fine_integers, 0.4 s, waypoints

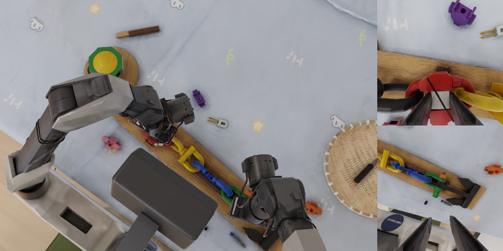R 216 -174 169, -25 -3 -97, 32 -95 -6, 31. L 277 145 50, -1 -1 -100, 8 -100 0, 27. Camera 167 -38 1190, 15 11 -98, 58 -82 0
21579,-17361,16919,-30576,-5082,3990,3067,27685,14524,4987,31340,1287,-137,2660

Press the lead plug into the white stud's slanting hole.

15747,-10894,11291,-30312,-9765,7577,3374,27680,14527,4986,31353,1287,-137,0
